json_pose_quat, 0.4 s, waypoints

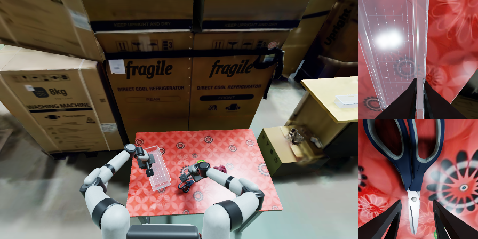R 435 -141 23, 1 -1 -100, 88 48 1, 44. L 480 167 70, -1 -1 -100, -37 93 -1, 8. Camera -103 -41 1169, 68 1 -74, 1 -100 0
{"right": {"position": [0.435, -0.141, 0.023], "rotation": [0.006, 0.508, 0.861, 0.000], "gripper": 0.044}, "left": {"position": [0.480, 0.167, 0.070], "rotation": [0.006, 0.190, -0.982, 0.005], "gripper": 0.008}}

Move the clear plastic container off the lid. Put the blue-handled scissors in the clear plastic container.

{"right": {"position": [0.432, -0.141, 0.011], "rotation": [0.003, 0.504, 0.863, 0.004], "gripper": 0.046}, "left": {"gripper": 0.000}}
